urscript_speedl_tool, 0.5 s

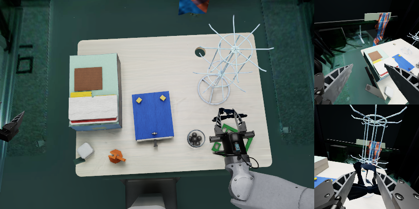R 233 916 192, -8 17 98, 99 -13 10, 44. L -433 806 175, 31 60 74, 93 -4 -36, 78. Camera 1163, 0 97 23, 100 0 0

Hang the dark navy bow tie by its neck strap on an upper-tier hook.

speedl(in_tool([0.159, 0.120, 0.012, 0.57, 0.10, -0.09]), a=5) # right
rq_move(255) # right
speedl(in_tool([0.000, 0.000, 0.000, 0.00, 0.00, 0.00]), a=5) # left
rq_move(0) # left
